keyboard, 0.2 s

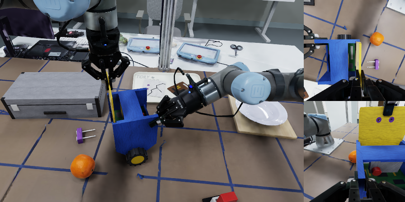R 20 463 435, -85 46 -25, -28 1 96, 13. L -113 351 474, 0 100 0, -96 0 -27, 5. Camera 642, 3 65 76, 100 -4 0

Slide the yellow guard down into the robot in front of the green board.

R> x13 L> f9 x5
